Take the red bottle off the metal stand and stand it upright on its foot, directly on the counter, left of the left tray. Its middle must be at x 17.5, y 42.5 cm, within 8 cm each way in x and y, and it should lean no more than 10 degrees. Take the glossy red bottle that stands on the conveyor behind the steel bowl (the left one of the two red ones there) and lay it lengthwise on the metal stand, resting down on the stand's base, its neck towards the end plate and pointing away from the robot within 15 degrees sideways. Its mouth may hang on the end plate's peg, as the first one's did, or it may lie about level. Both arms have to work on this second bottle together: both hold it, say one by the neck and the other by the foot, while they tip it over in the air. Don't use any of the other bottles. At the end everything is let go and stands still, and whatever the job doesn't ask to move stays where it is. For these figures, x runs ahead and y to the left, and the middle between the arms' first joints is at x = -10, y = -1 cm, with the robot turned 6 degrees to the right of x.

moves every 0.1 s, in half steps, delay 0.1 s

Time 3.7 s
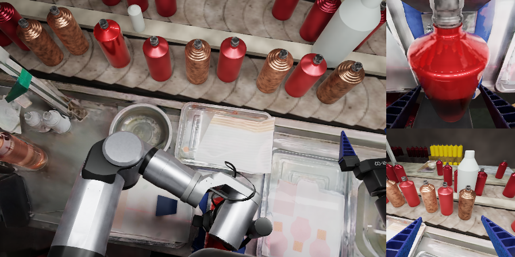C573 R605671298492525596600500508104e601683175 L523733239499600491598500482103e467655275

L497526496
L499514496500500500461
L497506496500500500461
L500500498500500500476
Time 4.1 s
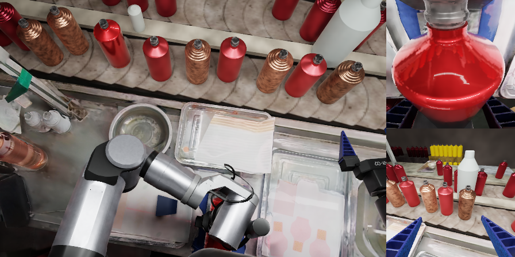C573 R605671298492525596600500508104e601683175 L523738239498600491598500482089e467657274

L500500498500500500484
L500500498500500500484
L500500498500500500484
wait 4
L496500488
L495500479
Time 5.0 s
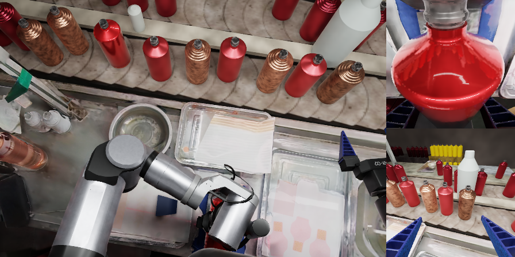C573 R605671298492525596600500508104e601683175 L523738238499600492598500482081e467657274

L496496472
L496494474
L500474484
L501454492
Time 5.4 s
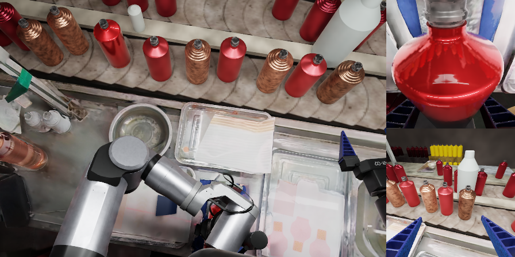C573 R605671298492525596600500508104e601683175 L521737233498600491598501482081e468657274

L506416499
L504392501
L499392510
L488400516503500495490
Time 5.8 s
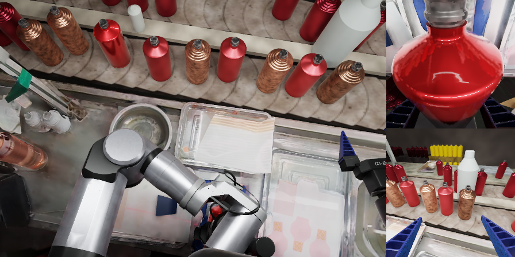C573 R605671298492525596600500508104e601683175 L521720232497600491598501482081e468650276

L467428533508500497490e463432522
L450452546510500497490e438434521
L425476566514498498490
L412492574514498496490
